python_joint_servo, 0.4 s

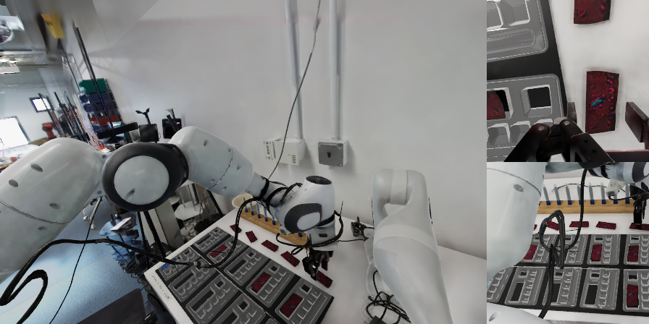R joints 1 58 -10 -80 13 135 75, 707 -88 34, -3 0 -100, 100 2 -3, 53. Camera 290 -402 644, 50 80 -34, 81 -57 -16
arm.servo_j([0.021, 1.010, -0.182, -1.397, 0.232, 2.361, 1.310])
arm.gripper.move(0.053)

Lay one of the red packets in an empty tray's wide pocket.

arm.servo_j([0.011, 1.056, -0.169, -1.374, 0.235, 2.412, 1.279])
arm.gripper.move(0.054)
